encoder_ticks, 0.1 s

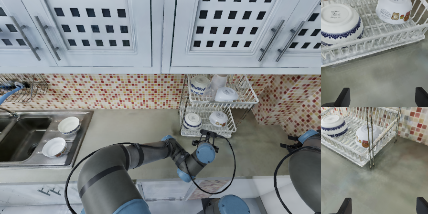R joints -150 -98 -107 -69 139 -94, 311 -706 247, 65 40 -64, 53 -85 0, 87. L joints -144 -106 -113 -14 106 -28, 337 -263 180, 57 -33 -76, -40 -91 9, 87. Camera -90 40 979, 68 -3 -73, -3 -100 2
339,937,828,1268,3627,977,87,407,836,759,1894,3249,1734,87

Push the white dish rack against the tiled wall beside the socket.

done
